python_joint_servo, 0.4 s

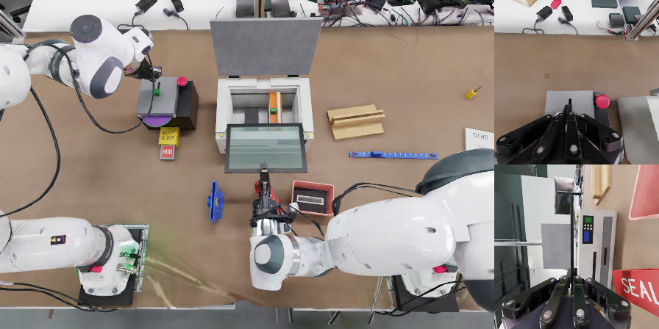R joints 85 32 9 -120 -88 90 -118, 237 -1 169, 99 -1 -12, -12 -1 -99, 6. L joints 6 4 -19 -137 13 161 -25, 568 387 194, 36 -2 -93, -2 -100 1, 1. Camera -14 35 938, 32 2 -95, 0 -100 -2
right.servo_j([1.488, 0.559, 0.149, -2.098, -1.534, 1.564, -2.053])
right.gripper.move(0.006)
left.servo_j([0.104, 0.064, -0.333, -2.389, 0.222, 2.809, -0.428])
left.gripper.move(0.001)

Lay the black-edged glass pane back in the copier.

right.servo_j([1.420, 0.566, 0.101, -2.096, -1.612, 1.652, -2.054])
right.gripper.move(0.000)
left.gripper.move(0.000)
